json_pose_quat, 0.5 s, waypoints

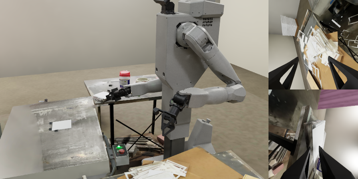R 385 -439 41, 43 -79 -45, 22 -39 89, 25. L 344 519 196, 66 44 -61, -36 -53 -77, 88. Base. Camera 947 1769 932, -31 -89 -34, -94 33 0
{"right": {"position": [0.385, -0.439, 0.041], "rotation": [0.510, 0.824, 0.210, 0.128], "gripper": 0.025}, "left": {"position": [0.344, 0.519, 0.196], "rotation": [0.361, -0.835, 0.327, -0.254], "gripper": 0.088}, "base": [0.000, 0.000, 0.000]}

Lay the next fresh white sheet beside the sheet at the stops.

{"right": {"position": [0.386, -0.443, 0.048], "rotation": [0.500, 0.831, 0.210, 0.126], "gripper": 0.017}, "left": {"rotation": [0.359, -0.836, 0.324, -0.259], "gripper": 0.090}, "base": [0.000, 0.000, -0.001]}
